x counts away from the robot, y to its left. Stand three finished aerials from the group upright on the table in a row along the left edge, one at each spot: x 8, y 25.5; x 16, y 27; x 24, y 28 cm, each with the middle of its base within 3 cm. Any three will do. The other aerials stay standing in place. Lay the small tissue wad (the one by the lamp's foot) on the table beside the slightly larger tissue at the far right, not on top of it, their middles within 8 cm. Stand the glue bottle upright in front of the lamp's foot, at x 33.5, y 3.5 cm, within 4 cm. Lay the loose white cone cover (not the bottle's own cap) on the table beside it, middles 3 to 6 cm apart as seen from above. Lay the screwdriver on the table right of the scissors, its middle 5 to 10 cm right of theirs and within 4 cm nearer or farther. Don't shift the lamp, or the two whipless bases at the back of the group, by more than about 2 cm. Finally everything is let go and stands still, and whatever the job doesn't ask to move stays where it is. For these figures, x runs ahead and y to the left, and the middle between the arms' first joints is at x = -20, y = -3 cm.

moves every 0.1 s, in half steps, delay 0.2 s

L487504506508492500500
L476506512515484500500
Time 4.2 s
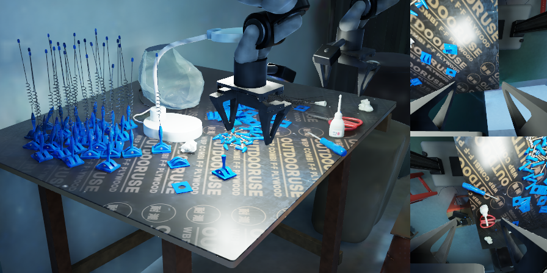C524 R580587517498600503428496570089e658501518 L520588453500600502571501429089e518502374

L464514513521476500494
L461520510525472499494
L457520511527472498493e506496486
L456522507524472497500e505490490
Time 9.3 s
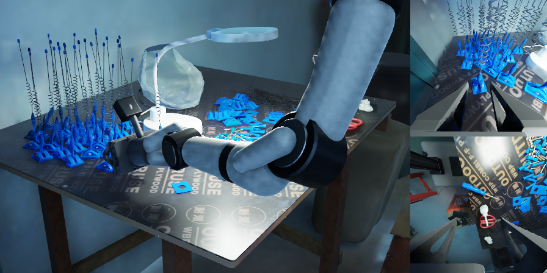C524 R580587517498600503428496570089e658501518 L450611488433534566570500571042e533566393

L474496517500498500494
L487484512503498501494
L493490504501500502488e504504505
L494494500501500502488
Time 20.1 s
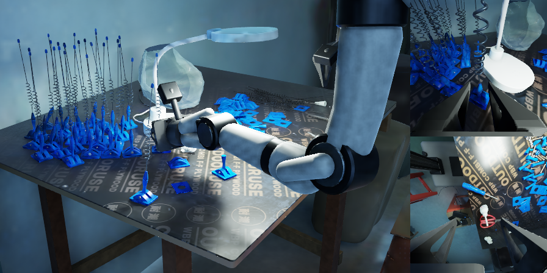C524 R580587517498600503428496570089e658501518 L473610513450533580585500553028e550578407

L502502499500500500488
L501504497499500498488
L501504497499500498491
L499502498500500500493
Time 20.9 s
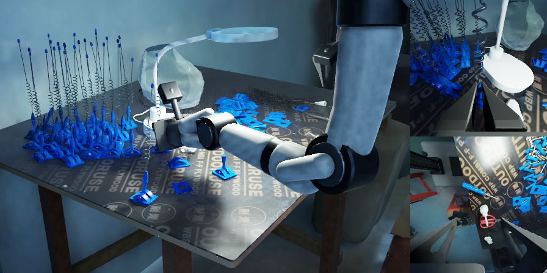C524 R580587517498600503428496570089e658501518 L473610513451533580585500552010e550578407

L501486497
L503474495
L511462482
L519462467
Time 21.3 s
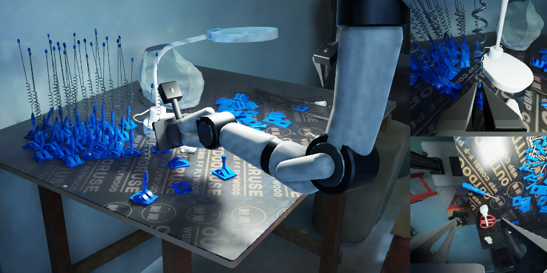C524 R580587517498600503428496570089e658501518 L474607513451533581585500552010e550578405

L514486471
L503506484
L499508496
L501506496
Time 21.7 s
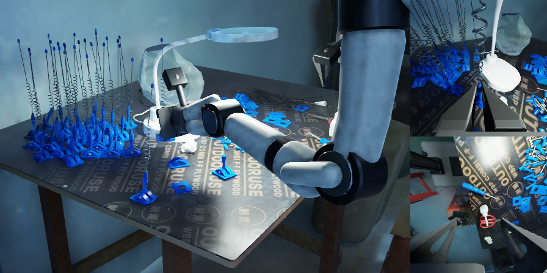C524 R580587517498600503428496570089e658501518 L477602510451532581586500551010e551579402

L499504496
L499504496
L499504498
hold
L505500469500504500500
L513500440500506500500
L509504443498506501500
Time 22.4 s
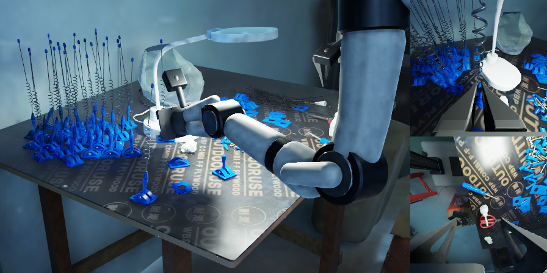C524 R580587517498600503428496570089e658501518 L477603508452533581586499551010e552579399

L513506446497508499500
L519498440499510498500
L514494424499508503500
L515508447498506501500
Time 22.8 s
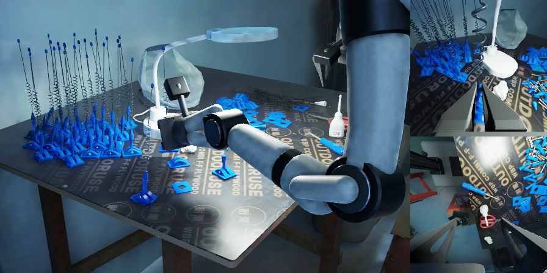C524 R580587517498600503428496570089e658501518 L479602494456533583588500547010e555579387

L523508451500510500500
L526496444502512499500
L526494429501512502500
L527504452500510500500
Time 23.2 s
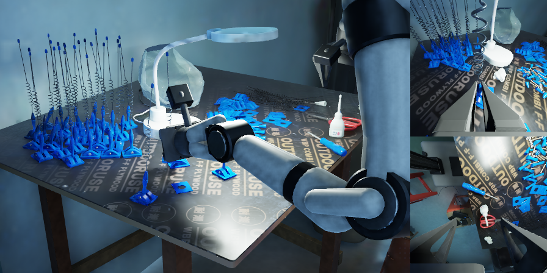C524 R580587517498600503428496570089e658501518 L482603484460534585591500542010e558578377

L532506454500512500500
L536498449500516500500
L539498436499516503500
L534506456499512498500
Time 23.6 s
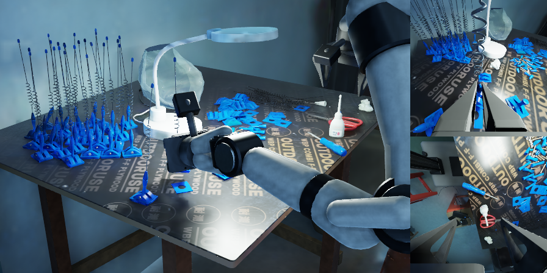C524 R580587517498600503428496570089e658501518 L487603473467534588594500535010e563575366

L525508452499510498500e516476457
L516502443503512501500e517472455
L511502427501512504500
L517510453499508498500
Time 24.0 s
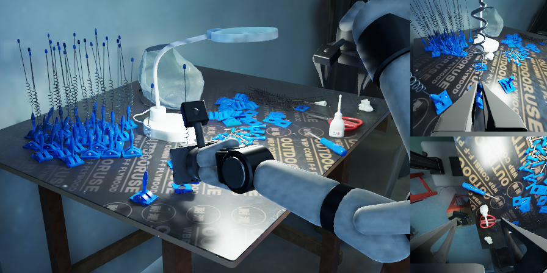C524 R580587517498600503428496570089e658501518 L492603460474533591596501527010e568571357

L495512456
L476506455
L466506450
L480508462
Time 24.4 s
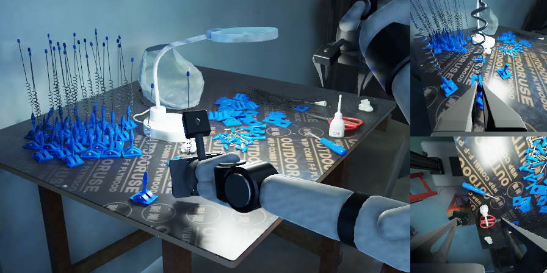C524 R580587517498600503428496570089e658501518 L491605451476534591597500525010e571568353

L485504473
L489508485
L495514491e508512512
L496516493e509516516
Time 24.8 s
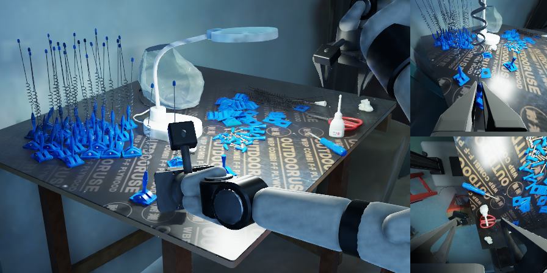C524 R580587517498600503428496570089e658501518 L487607445476534591597500525010e571568352

L493510498
L494506502
L496504501
L498506501
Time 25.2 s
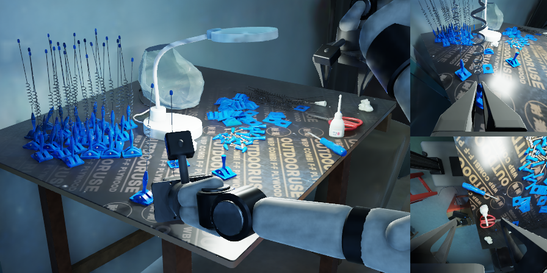C524 R580587517498600503428496570089e658501518 L486610444477535591597500525010e572569353

L497508499
L497508499e507514517
L498508501e509514514
L500506500
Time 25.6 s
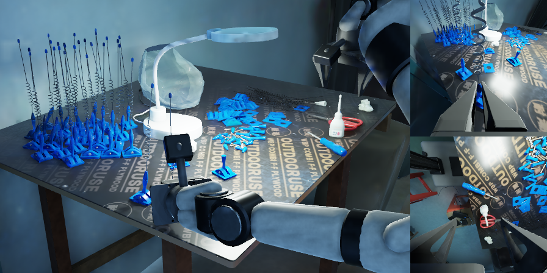C524 R580587517498600503428496570089e658501518 L486610443477534591597501524010e572570354

L500506500
L500506500
L500506500
L502506499
L502506499
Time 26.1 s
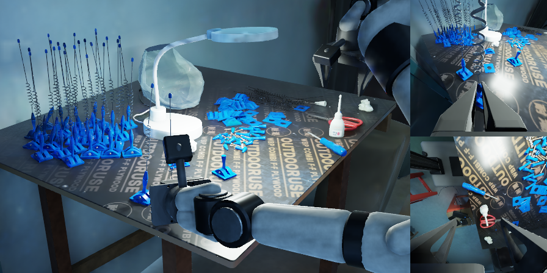C524 R580587517498600503428496570089e658501518 L485611443477533591597501525010e573571355

L502504499
hold
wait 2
L502502499500502500532
L502502499500502500532
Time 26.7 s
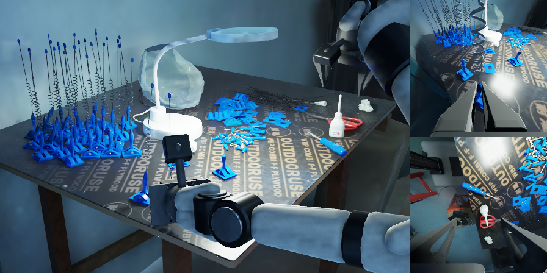C524 R580587517498600503428496570089e658501518 L485611443477533591597501524014e573571356

L501496502500500500523
L499492504501500502505
L498496501
L498494501
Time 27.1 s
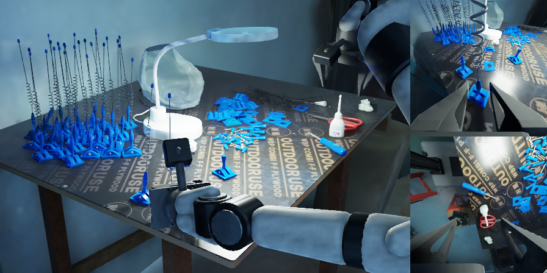C524 R580587517498600503428496570089e658501518 L486612443477535591597500524041e573571355

L498496501
L506490473
L513482446
L510490451
L538490480e550502499
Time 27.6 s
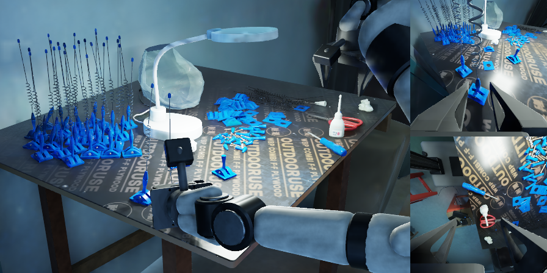C524 R580587517498600503428496570089e658501518 L486610438477535591597501525041e576570355

L560476496e570504503
L548482493
L543498510
L546494534
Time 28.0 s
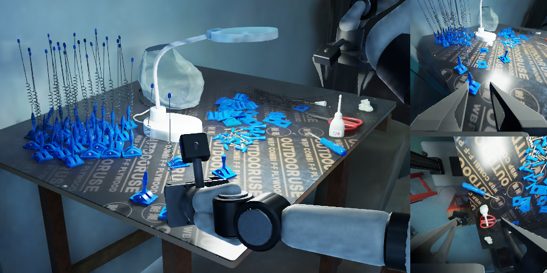C524 R580587517498600503428496570089e658501518 L496606436478533592597500523041e585570354

L553484549e548516527
L537496530e541518529
L521496535501494497500
L521492554499492498500
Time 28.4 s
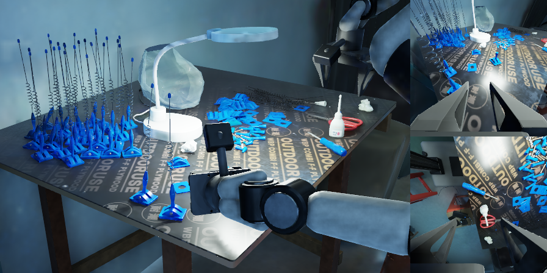C524 R580587517498600503428496570089e658501518 L504605443477534591597501525041e592571356

L528486569502492499500
L492486563501486502500
L461492558501478502500
L446486561501476504500
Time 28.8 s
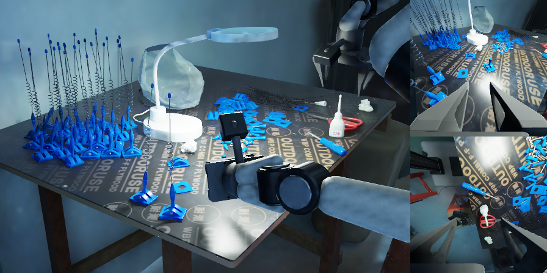C524 R580587517498600503428496570089e658501518 L508605454472535589595499530041e593573359

L464488538501486504500
L458494534501486502500
L447502537500480500500e452520534
L440494556502478499500e441522546
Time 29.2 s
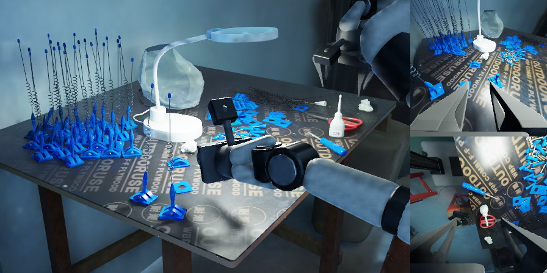C524 R580587517498600503428496570089e658501518 L499604464459534585590500543041e585579367

L457486536501486502500
L459492538501486502500
L452502542498482501500
L444498557500480500500
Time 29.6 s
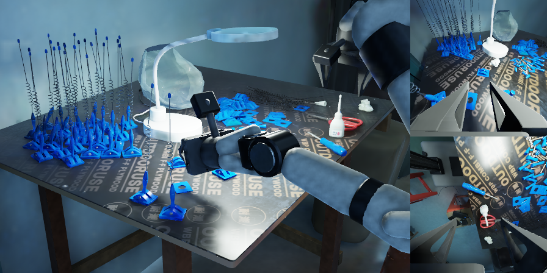C524 R580587517498600503428496570089e658501518 L491603471451534580585500552041e578581374

L455486537503486503500
L460490540503490501500
L453502546500486500500e457504551
L450496555500486500500e455502564
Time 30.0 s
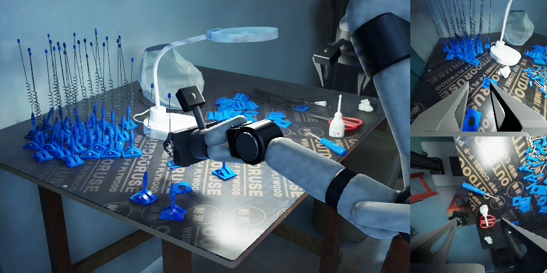C524 R580587517498600503428496570089e658501518 L482604480442535574579500562041e571584385

L461484542503490503500
L469490535503492501500
L475502533500494500500
L476498530500494500500
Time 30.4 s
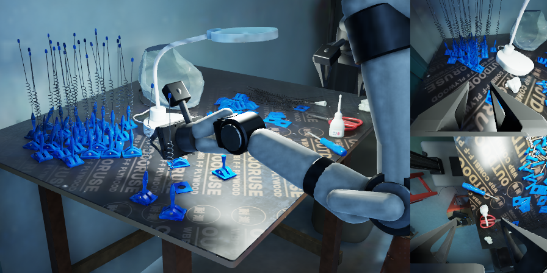C524 R580587517498600503428496570089e658501518 L475604488437535570574500567041e566584394

L477488528501494502500
L482492522
L487498519501498502500
L488498514e502500527
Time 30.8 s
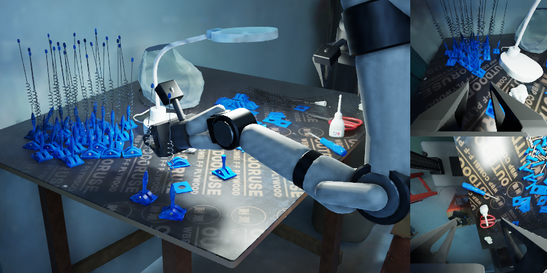C524 R580587517498600503428496570089e658501518 L471604492435535568572500569041e564584400

L490494516503498501500e504500528
L490494516502498499500
L489496512
L488496510500496500500
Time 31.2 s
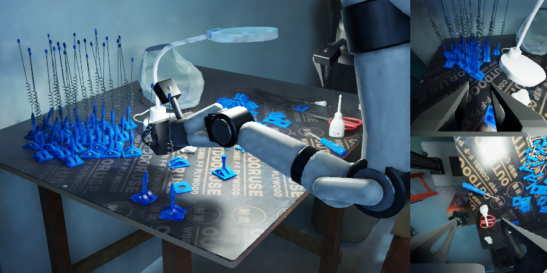C524 R580587517498600503428496570089e658501518 L470604494434534567571500570041e564584403

L490494509
L493496504
L494496502
L496498501
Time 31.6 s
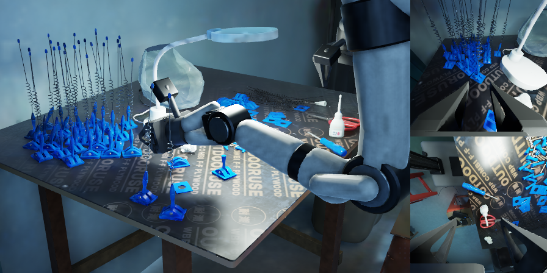C524 R580587517498600503428496570089e658501518 L469604496434534567571499571041e563583405

hold
L496496501
hold
hold
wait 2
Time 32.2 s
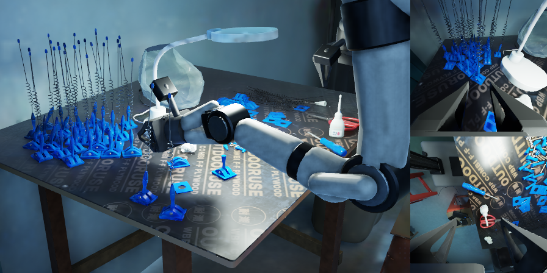C524 R580587517498600503428496570089e658501518 L469604496433534566570500571041e562583406

hold
L486512515
L472524530
L459526542
L452518546
L461508535
